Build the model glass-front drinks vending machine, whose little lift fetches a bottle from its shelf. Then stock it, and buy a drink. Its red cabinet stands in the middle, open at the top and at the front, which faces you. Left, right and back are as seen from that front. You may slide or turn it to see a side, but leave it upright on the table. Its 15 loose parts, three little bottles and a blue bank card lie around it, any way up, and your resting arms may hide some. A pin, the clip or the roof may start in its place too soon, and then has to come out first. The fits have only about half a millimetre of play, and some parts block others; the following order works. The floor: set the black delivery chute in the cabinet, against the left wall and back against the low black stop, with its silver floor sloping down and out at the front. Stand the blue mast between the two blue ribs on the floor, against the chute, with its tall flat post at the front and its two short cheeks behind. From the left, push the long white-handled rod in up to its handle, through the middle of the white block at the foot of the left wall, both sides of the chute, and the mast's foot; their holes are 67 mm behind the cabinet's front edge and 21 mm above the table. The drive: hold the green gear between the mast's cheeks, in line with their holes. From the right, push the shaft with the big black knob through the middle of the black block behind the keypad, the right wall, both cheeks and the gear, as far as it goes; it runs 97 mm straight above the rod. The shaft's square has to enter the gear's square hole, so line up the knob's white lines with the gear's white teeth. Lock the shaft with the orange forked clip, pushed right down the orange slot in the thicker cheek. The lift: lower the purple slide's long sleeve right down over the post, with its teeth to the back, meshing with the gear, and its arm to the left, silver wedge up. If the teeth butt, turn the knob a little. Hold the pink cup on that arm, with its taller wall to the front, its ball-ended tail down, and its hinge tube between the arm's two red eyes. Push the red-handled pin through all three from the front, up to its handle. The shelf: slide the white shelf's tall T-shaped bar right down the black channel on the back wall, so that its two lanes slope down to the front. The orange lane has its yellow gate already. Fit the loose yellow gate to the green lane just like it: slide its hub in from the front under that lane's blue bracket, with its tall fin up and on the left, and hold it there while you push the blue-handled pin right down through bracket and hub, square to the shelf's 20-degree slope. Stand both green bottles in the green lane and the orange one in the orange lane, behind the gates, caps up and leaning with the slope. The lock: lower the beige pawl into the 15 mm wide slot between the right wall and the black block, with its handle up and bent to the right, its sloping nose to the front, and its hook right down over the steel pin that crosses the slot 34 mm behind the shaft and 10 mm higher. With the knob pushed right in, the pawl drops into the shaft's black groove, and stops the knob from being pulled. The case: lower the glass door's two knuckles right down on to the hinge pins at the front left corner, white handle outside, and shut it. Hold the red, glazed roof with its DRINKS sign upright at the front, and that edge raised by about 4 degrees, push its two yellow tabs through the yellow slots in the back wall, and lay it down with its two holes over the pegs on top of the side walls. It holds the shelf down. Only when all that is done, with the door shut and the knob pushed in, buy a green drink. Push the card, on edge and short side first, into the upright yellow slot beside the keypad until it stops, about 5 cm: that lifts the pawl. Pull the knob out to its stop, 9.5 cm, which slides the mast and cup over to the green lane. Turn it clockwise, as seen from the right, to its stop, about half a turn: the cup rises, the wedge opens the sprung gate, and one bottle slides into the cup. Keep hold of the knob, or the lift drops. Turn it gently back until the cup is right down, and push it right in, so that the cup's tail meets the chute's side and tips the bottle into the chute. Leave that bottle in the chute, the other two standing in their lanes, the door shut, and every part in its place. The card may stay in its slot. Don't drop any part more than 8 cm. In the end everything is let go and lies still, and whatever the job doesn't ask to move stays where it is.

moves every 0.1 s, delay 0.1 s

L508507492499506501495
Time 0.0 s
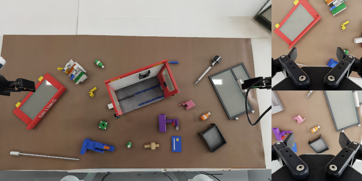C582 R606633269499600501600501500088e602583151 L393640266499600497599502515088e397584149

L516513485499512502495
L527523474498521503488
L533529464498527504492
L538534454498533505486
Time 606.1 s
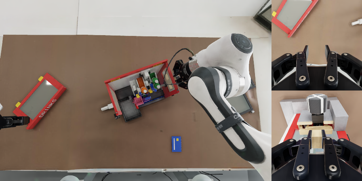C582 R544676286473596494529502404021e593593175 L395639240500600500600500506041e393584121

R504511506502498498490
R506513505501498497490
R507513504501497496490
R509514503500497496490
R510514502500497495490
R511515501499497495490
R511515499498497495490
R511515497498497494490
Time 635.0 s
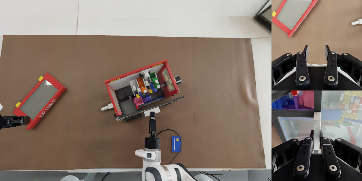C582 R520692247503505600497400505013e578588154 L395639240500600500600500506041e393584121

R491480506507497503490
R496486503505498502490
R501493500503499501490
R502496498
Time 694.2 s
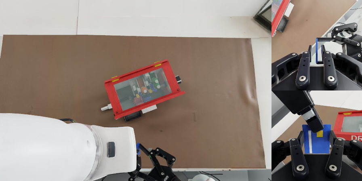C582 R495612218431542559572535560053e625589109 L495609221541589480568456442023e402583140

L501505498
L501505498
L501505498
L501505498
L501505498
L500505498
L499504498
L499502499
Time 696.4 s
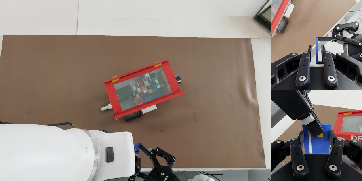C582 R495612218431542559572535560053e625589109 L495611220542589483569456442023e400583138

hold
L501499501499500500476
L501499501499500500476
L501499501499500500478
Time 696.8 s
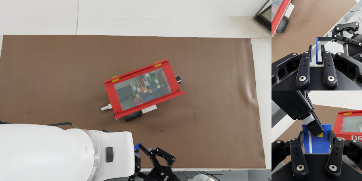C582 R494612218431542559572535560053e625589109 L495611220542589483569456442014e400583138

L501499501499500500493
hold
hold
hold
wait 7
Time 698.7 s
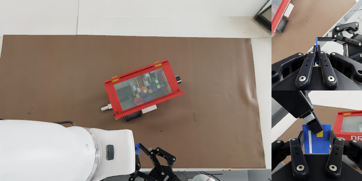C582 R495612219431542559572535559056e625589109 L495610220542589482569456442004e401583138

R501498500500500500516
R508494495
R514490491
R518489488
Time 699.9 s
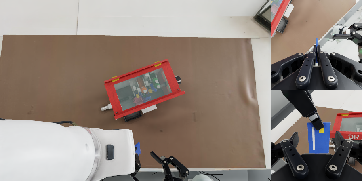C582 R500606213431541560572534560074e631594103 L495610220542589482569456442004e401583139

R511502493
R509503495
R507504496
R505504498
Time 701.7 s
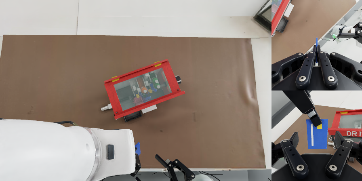C582 R503606211431542559572535559074e634596101 L495610220542589482569456442004e401583139

hold
R512505505496501497500
R524509511493503494500
R540513517488505491491
R551513522486506489491
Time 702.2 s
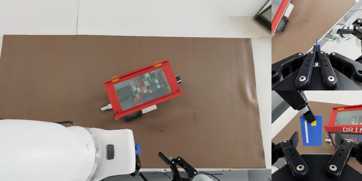C582 R507610213434548558575535557074e635597100 L495610220542589482569456442004e401583139

R561514527483508487486
R568516532481509485494
R572518536481510483490
R573518539480511482495
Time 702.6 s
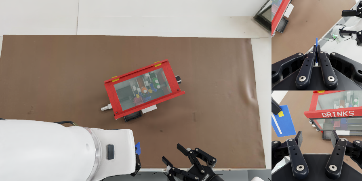C582 R529618219446569548583534544060e637598099 L495610220542589482569456442004e401583139

R573519542480511482491 L506510494504504504496
R573521547480512480495 L514520489507509508496
R573523552480512479491 L523534483511516515496
R574524554480512478495 L531544480514522519496
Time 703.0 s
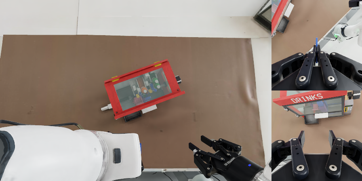C582 R548624224459584536590530532051e634596101 L497613218538591483569460439004e402583139

R575525555480512477491 L540555483516529523496
R577525555479512476494 L546562488517534525496
R574523552480512477494 L549567496517538527496
R571521550481511478500 L551566502516539527496
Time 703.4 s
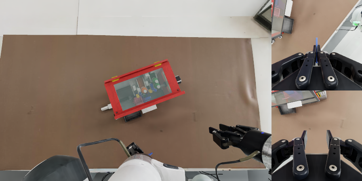C582 R570632234477596518596519519041e625589111 L506629209511599493556488418004e408584140

R562518546484510480500 L551562510514540527496
R556515542486509481500 L552559516512541527496
R540509533491507485500 L550557522511541528496
R527504526496505489500 L548556525510540529496
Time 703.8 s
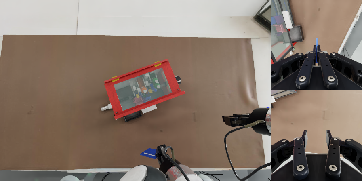C582 R585638242491600502599508509040e617584124 L520649208484598514519517403004e422588149

R518500520499503491500 L546554529509539530496
R515498515500503493500 L546553531509539530496
R515498513501503493500 L544553536508538531496
R514499513501503493500 L543553539508537531496
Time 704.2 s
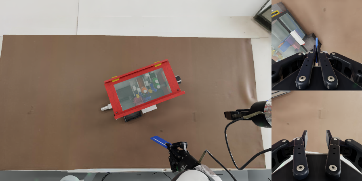C582 R587639244494600499600506508040e614583129 L533667213467586538471529409004e440598156

R514500513501502493500 L541553543508536532496
R514500513501502493500 L539553547509536532496
R514500513501503493500 L539552552509535532496
R514500513501503493500 L540552556510535532496
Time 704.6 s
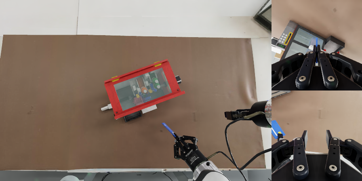C582 R587639244494600499599506508040e614583129 L545683222463569562430523433004e454611158

R514500513501503493500 L534547560509531529496
R514500513501503493500 L527542562508527526496
R514500513501503493500 L512528561505517518496
R514500513501503493500 L499515559503508511496
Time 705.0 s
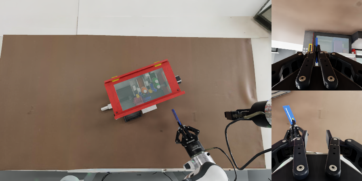C582 R588639244495600499600505508040e614583129 L554698236471553580408506462004e463622160

R510500512500503494500 L496503545501502506496
R506501510500502496500 L497498532500500503496
R502501507500502497500 L500498522
R500500504 L500500516
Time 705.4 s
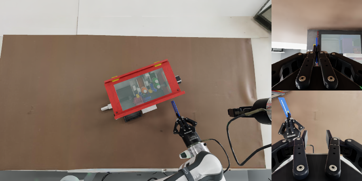C582 R591639247499600500600501507040e613582130 L554700245472550582406502467004e463625163

L500501514
L499502514
L499502514
L499502514
L499502514
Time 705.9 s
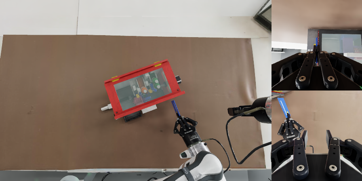C582 R591639247500600500600500507040e612582131 L554699245472550582406502467004e463625163

L499502514
L499502513
L500503511
L500504507
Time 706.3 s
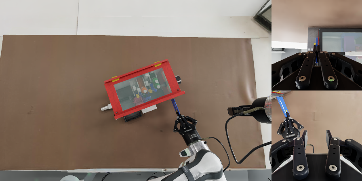C582 R591639248500600500600500506040e612582131 L554699247472549582406501467004e463626164

L501503502
L501501498
L501500497
L500499497
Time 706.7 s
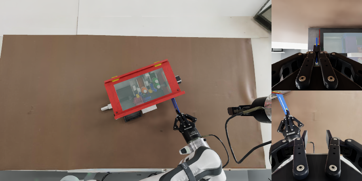C582 R591639248500600500600500505040e612582131 L554700249471549582406500467004e464627164

L499499497
L499499497
L499499497
L499499497
L499499498
L499499498
L499499498
L499499498
L497498501
L497498504
L497499505
L497499505
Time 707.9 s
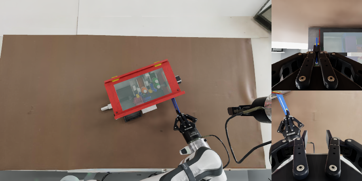C582 R591639248500600500600500505040e612582131 L554700249471549582406500466004e464627165

L497499505500500501496
L498499504
L498500504
L499500502
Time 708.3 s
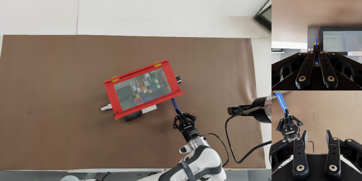C582 R591639248500600500600500505040e612582131 L553699251470549582406500466004e464627165

hold
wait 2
L499500503
L498500506
L497500508
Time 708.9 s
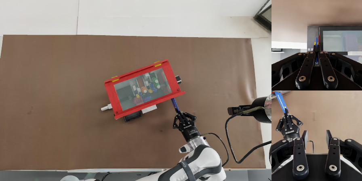C582 R591639248500600500600500505040e612582131 L553699251470549582406499466004e463627165

L497501510
L497501510
L496501512
L495501514
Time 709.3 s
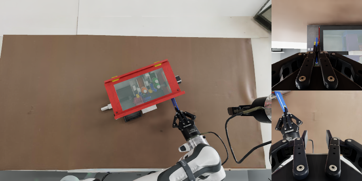C582 R591639248500600500600500505040e612582131 L552699253470549582406499466004e463627166

L495501514
L496501513
L496501512
L496501511
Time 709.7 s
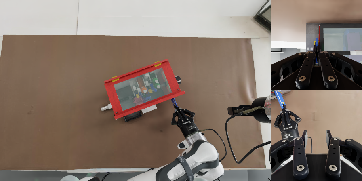C582 R591639248500600500600500505040e612582131 L551699256470549582406499466004e463628167

L496501511
L496501512
L496501513
L496501513
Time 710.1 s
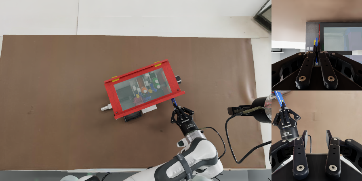C582 R591639248500600500600500505040e612582131 L550699258470549582406499466004e462628168

L496501513
L496501513
L496501513
L495501514
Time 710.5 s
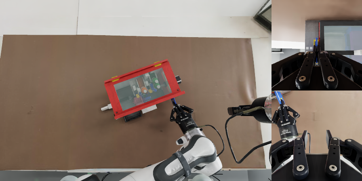C582 R591639248500600500600500505040e612582131 L549699261470549582406499466004e462628169

L495501515
L495501515
L495501515
L496501514
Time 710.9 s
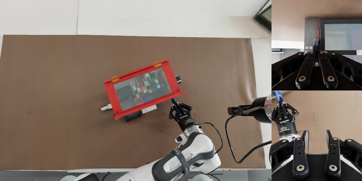C582 R591639248500600500600500505040e612582131 L548699263470549582406499466004e461628170

L495501515
L494501517
L493501520
L492501523
L491501525
L491501525
L500500500
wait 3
L500500500500500500524
L500500500500500500524
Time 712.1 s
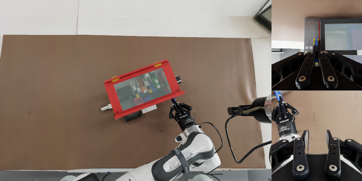C582 R591639248500600500600500505040e612582131 L548699263470549582406499466004e461628170

L500500500500500500524
L500500500500500500512
hold
L501500498
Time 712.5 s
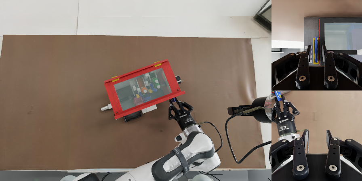C582 R591639248500600500600500505040e612582131 L548699264470549582406499466028e461628170

L502501498
L501501498
L501501499
L500502499
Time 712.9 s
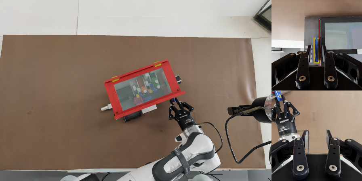C582 R591639248500600500600500505040e612582131 L548699264470548582406499466028e462628169

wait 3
L503498492
L505494486
L506490481
L505488480
L501488481
L497489486
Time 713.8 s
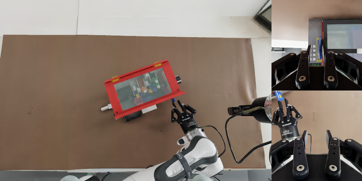C582 R591639248500600500600500505040e612582131 L552698260472549583405500468028e462628168

L495490489
L494490490
L494490489
L495490487
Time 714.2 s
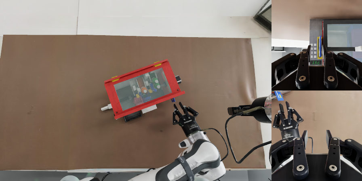C582 R591639248500600500600500505040e612582131 L553696258472548583405500468028e463627167

L495489486
L495490488
L493492490
L492494493
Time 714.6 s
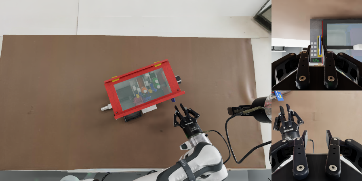C582 R591639248500600500600500505040e612582131 L554695255472548583405500468028e463627166

L492495494
L492495495
L492495495
L492495495
L492495495
L492495495
L493495495
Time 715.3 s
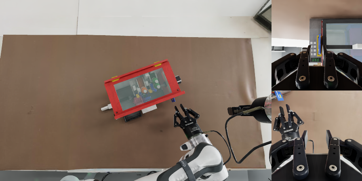C582 R591639248500600500600500506040e612582131 L553694255471548583406500467028e463627165

L495496496
L496499497
L497501498
L497502499
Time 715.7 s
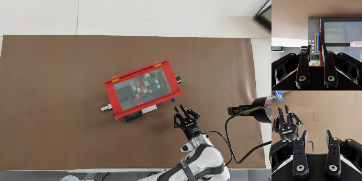C582 R591639248500600500600500506040e612582131 L553693254470549582406499466028e463626165

L497502499
L497502499
L497502499
L497502499
L497502499
L497502499
L497502499
L497501500
L498500500
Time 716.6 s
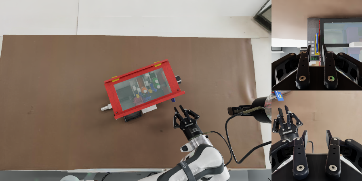C582 R591639248500600500600500506040e612582131 L552693254470549582406499466028e463626165

L498499500
L498499500
L498499501
R496508506502496507500 L487496494500498498500
R492516512504492513500 L475493487500497497500
R486527522507487522507 L459489477500494496500
R483534528509484527507 L447484469500493494500
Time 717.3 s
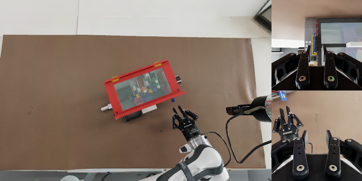C582 R590641249493600501599506511040e613582131 L549693252469550581406498465028e461623164

R479540533511481533511 L435480462500491493500
R476544537513479536500 L426477458501490492500
R476547541514478537507 L420476458501488490500
R477549546514479536500 L417476459502487489500
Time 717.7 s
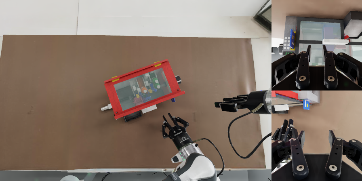C582 R582653257451587505582543538051e614583137 L531687240463553576411502455028e448607159

R478551550514479535506 L415476464502484488500
R479552554514479533500 L415475467502481486500
R479554556514477532507 L416475472503478485500
R481556561514476530500 L417474476503476483500
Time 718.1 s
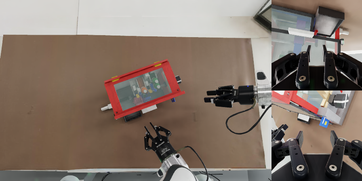C582 R575663265420560503550564559057e608585152 L509681230456557569420510441028e434594153

R482562563514475529508 L418473481504472482500
R482569561513474530505 L418472484504470480500
R483567554511474530505 L418471490505466479505
R484560548510475530500 L419470494506464477505
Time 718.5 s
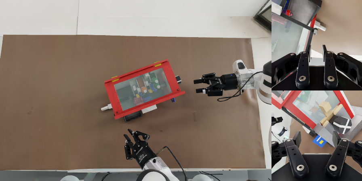C582 R568676278405529490511563577066e594602186 L485674224447564556442521421028e418586144

R487547540509478527500 L420470500507460476505
R489538534508480524500 L422470503507458475500
R494525523506485515500 L426471508508456475500
R498515514504490508500 L431472511508455476500
